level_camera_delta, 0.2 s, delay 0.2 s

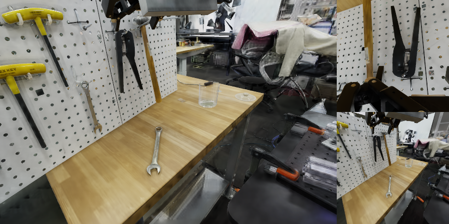R -82 9 443, -42 64 65, -84 0 -54, 88. Camera 338, -2 49 87, 100 3 0

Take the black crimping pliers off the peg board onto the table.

R486496510511501506500
